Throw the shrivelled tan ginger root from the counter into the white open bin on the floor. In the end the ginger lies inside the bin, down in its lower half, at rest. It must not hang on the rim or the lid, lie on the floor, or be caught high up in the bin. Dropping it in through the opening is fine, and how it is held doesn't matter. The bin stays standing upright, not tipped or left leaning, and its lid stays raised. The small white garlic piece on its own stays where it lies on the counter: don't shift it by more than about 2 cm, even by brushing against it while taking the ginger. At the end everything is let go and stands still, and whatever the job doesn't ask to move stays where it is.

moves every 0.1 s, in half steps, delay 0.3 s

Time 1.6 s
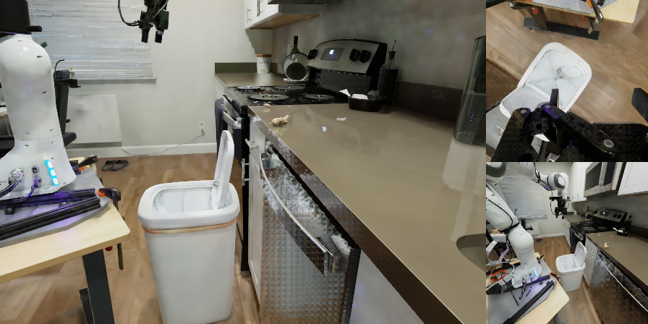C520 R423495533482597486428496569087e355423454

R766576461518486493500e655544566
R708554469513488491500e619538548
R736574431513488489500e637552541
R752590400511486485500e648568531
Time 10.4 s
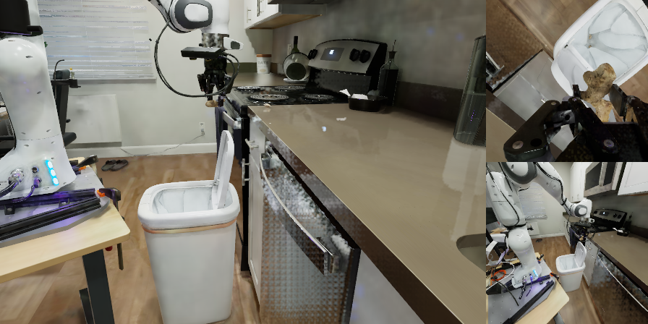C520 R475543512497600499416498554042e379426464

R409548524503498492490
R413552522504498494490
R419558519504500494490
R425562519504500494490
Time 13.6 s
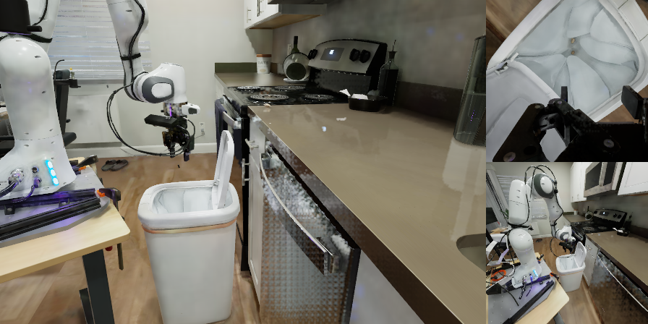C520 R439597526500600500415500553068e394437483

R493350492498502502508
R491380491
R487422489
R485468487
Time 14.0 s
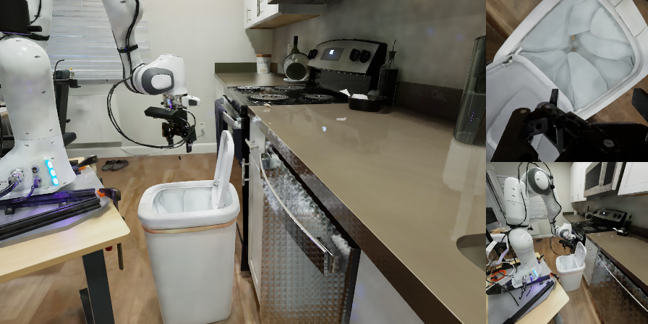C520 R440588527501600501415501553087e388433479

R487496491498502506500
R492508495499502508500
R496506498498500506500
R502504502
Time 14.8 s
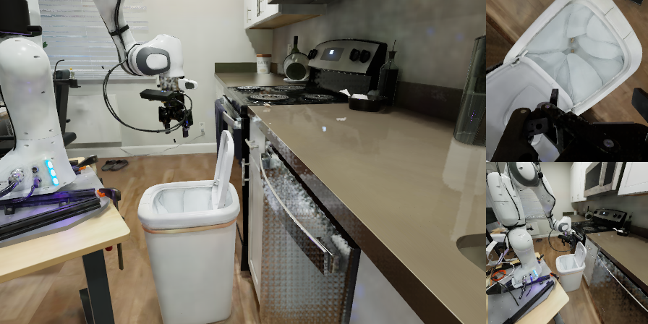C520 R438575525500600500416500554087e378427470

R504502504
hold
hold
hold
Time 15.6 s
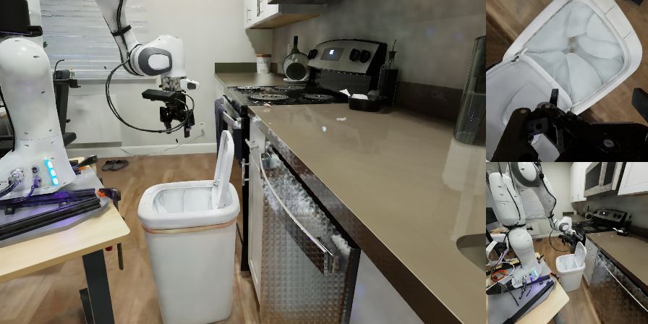C520 R439576526500600500415500553087e379427471

hold
hold
hold
hold
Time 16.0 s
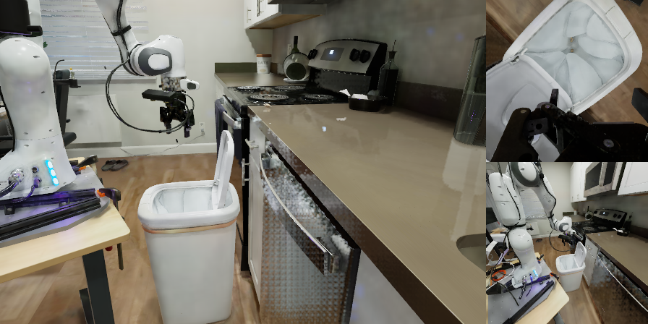C520 R439576526500600500415500553087e379427471

hold
hold
hold
hold
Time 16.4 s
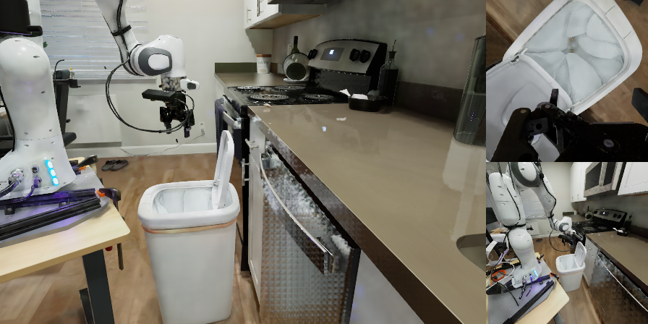C520 R439576526500600500415500553087e379427471

done
